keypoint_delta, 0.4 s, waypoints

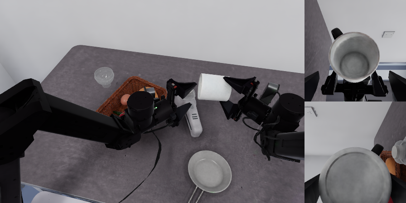R 222 424 425, -63 0 77, 1 100 1, 79. L 116 426 397, 83 -1 56, -1 -100 0, 87. Camera 631, 0 75 66, 100 0 0

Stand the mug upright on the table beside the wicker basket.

R500498499500540499500458499 L550502538500489494503498500
